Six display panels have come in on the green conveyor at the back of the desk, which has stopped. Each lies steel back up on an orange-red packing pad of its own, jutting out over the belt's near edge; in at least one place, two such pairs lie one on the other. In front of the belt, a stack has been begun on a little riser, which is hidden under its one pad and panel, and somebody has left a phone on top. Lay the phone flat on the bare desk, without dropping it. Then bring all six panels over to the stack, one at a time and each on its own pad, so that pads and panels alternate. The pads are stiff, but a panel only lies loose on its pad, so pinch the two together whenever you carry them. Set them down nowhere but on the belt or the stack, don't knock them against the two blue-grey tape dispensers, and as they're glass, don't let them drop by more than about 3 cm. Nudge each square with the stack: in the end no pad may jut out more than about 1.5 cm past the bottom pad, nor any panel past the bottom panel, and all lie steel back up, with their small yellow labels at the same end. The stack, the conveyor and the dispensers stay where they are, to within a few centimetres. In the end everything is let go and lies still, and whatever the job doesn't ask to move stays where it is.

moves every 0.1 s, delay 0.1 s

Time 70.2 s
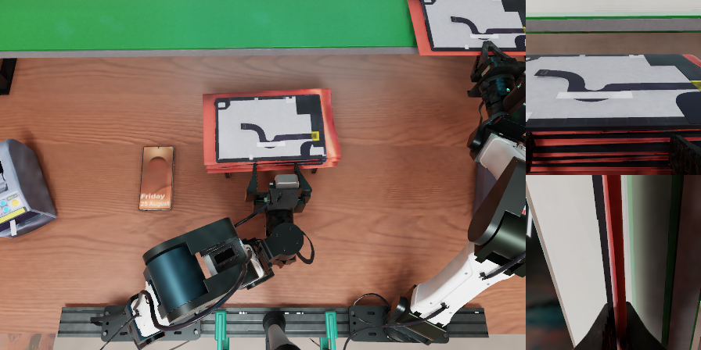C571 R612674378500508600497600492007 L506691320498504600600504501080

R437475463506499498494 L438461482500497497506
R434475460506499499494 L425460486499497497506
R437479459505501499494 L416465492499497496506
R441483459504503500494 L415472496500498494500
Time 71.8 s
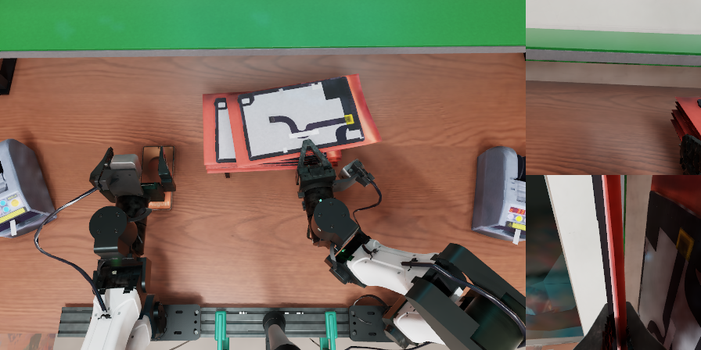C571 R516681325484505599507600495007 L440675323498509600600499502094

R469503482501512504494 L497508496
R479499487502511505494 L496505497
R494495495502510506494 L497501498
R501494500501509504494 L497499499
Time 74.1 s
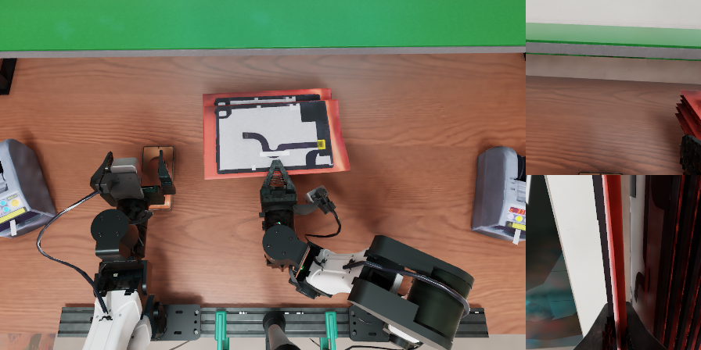C571 R506683319496503600501600497007 L439677322496510599600499504094

R499513499500499498518
R499517499500499498518
R500522498499499494532
R501523496498499491522
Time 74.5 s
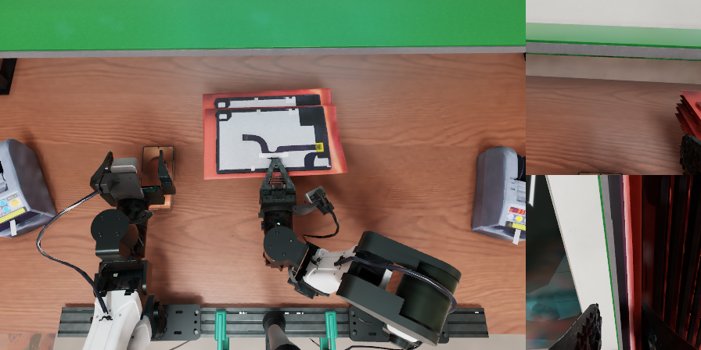C571 R506685320496501600498600499036 L439677322496510599600499504094

R502518486499499477532
R503517476499498463522
R506518467500498443522
R510515464502499431512
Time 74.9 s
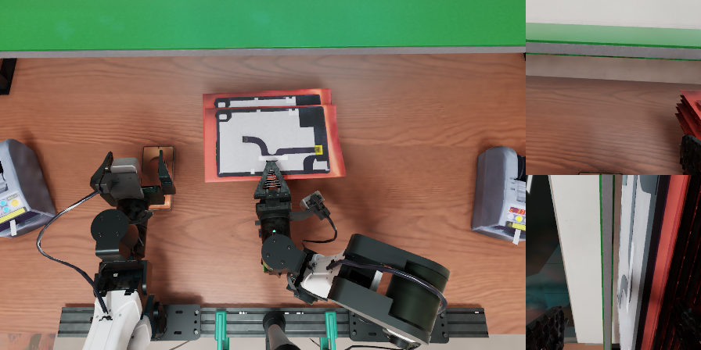C571 R504687314493502600521598500073 L439677322496510599600499504094

R512509469505499422506
R513505475506500416500
R513506486507501412500
R511507493507501411500
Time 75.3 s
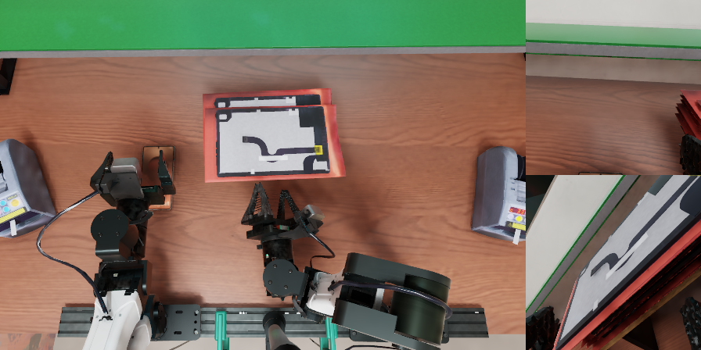C571 R504686305491501600580560506079 L439677322496510599600499504094

R508510505505501429500
R503512514503500447500
R501512512501499466500
R500512508500498479500
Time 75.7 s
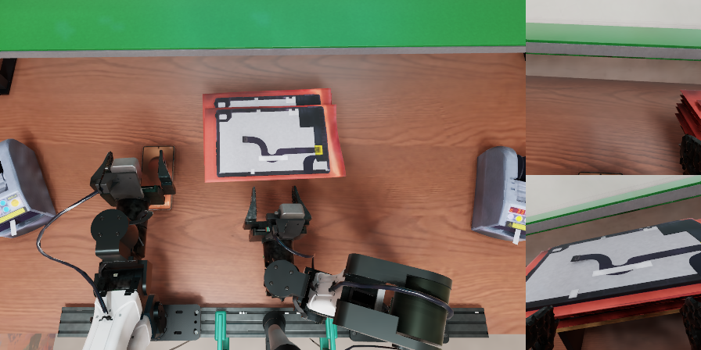C571 R505686308494501600599509506079 L439677322496510599600499504094

R499511503499497487500
R500511502499498490500
R500511502498498492500
R500511502498498493500
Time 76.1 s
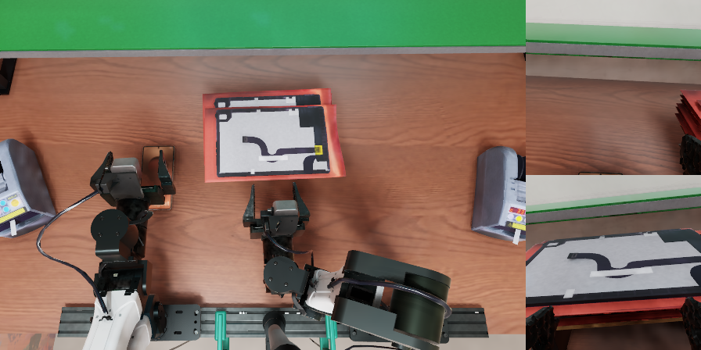C571 R505686308493501600600502507079 L439677322496510599600499504094

R501510502499498495500
R501507501499499497500
R502505500
R502503499
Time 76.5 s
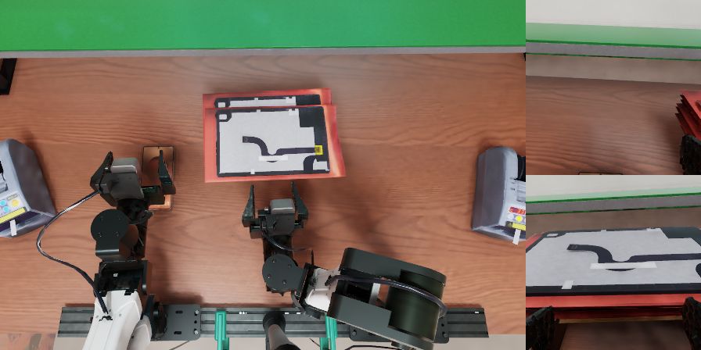C571 R505688308492502600600498508079 L439677322496510599600499504094

R503502499
R503502499
R502501500
hold
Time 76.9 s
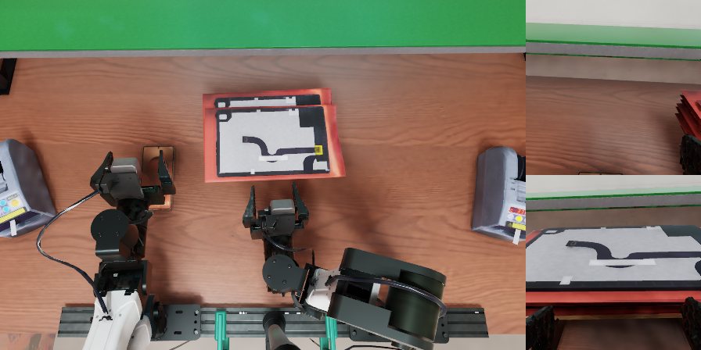C571 R505689308492503600600497508079 L439677322496510599600499504094

hold
hold
R500501505
R500502510
R499502515
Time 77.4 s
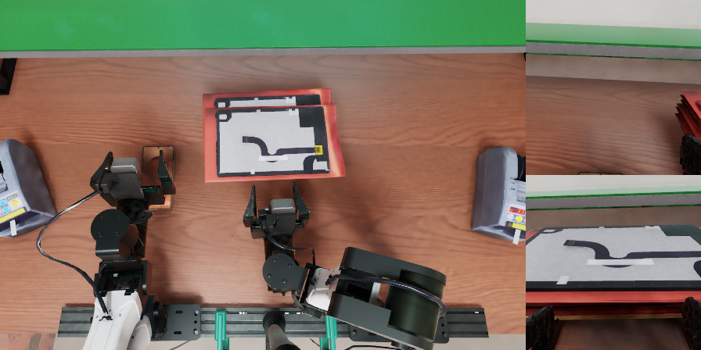C571 R506689310493503600600497507079 L439677322496510599600499504094

R495502518
R492499521
R490497523
R491497524
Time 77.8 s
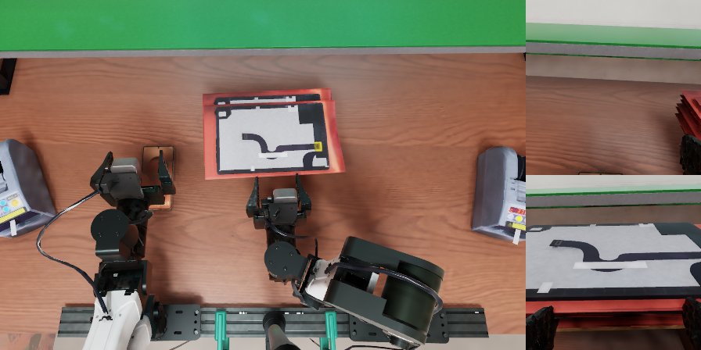C571 R507690315494503600600497506079 L439677322496510599600499504094

R491498524
R491499517
R491499510
R492499505
